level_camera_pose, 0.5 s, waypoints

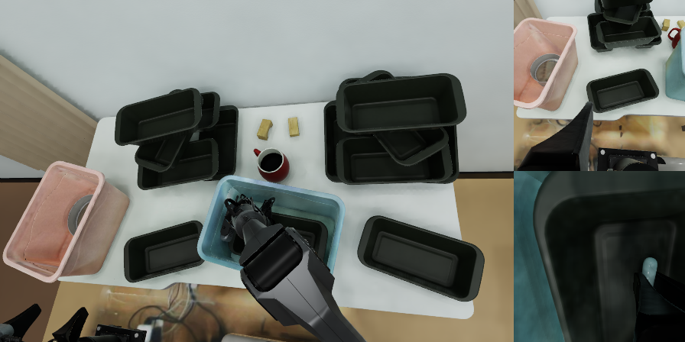R -199 851 167, -1 100 -1, 29 1 96, 11. L -530 534 -26, 2 65 76, 100 3 -6, 100. Camera 880, -24 90 37, 97 26 0
R450713292499600499529501596011 L367633244502565576600503494100

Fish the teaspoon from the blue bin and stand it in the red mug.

R448678297488599503532501595000
